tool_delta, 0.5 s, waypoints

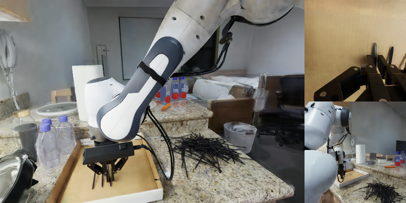R -157 386 472, -3 99 11, -95 0 -30, 14. Camera 408, -1 24 97, 100 2 0

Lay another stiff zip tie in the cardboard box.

R486465416499500489503
